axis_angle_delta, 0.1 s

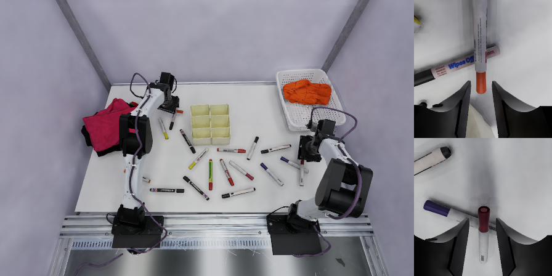R 271 -395 50, 38 -6 -92, -17 -99 0, 34. L 548 190 56, 40 8 -92, 89 -29 36, 28. Camera -160 16 970, 51 1 -86, 0 -100 -2

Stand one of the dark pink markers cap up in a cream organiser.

right position: 0.7 -0.3 -0.7; rotation: -0.36 -0.89 -0.27 1.5; gripper: 3.5
left position: 0.5 0.2 -1.2; rotation: 0.06 -0.67 0.74 1.1; gripper: 2.7
